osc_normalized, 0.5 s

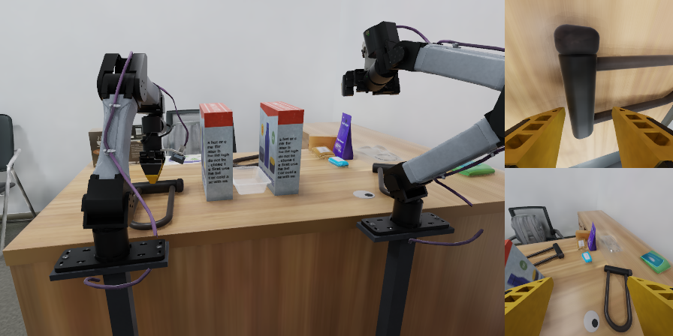R 257 -346 318, 90 -29 -33, -29 -95 5, 92. L 373 279 49, -22 1 -97, -97 1 22, 57. Camera -604 174 372, 93 -20 -30, -21 -98 0

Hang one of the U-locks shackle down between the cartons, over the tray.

[0.000, 0.000, 0.000, 0.000, 0.000, 0.000, -1.00, -0.018, -0.001, -0.102, 0.000, 0.001, -0.002, -0.21]
